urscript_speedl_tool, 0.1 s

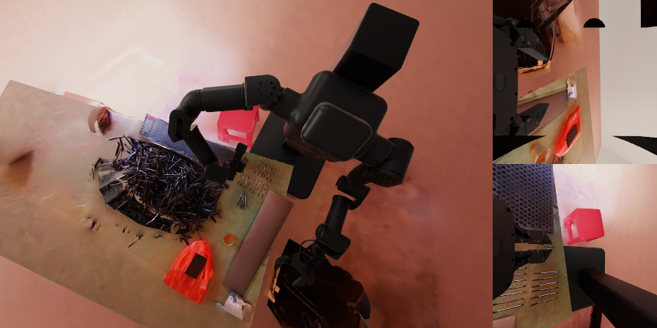R -19 1097 233, 15 90 41, 91 3 -41, 12. L 180 1032 -390, -54 54 -65, -78 -3 62, 108. Camera 1186, 0 98 18, 100 0 0

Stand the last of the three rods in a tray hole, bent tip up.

speedl(in_tool([-0.035, -0.003, 0.048, 0.06, 0.37, 0.09]), a=5) # right
rq_move(226) # right
speedl(in_tool([0.000, 0.000, 0.000, 0.00, 0.00, 0.00]), a=5) # left
rq_move(0) # left
